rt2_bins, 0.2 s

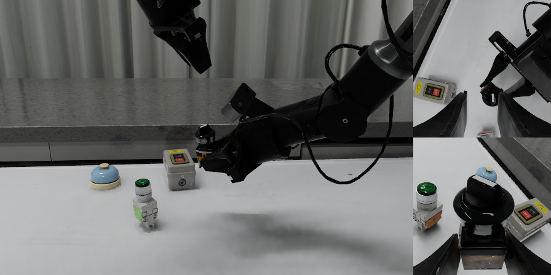R 309 -14 115, 54 73 -42, 84 -47 28, 31. L 292 10 271, 33 -47 -82, -93 -33 -19, 26. Camera -252 58 339, 94 -10 -32, -11 -99 0

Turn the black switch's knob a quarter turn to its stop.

0 128 139 110 139 151 129 255 128 128 128 128 128 128 185
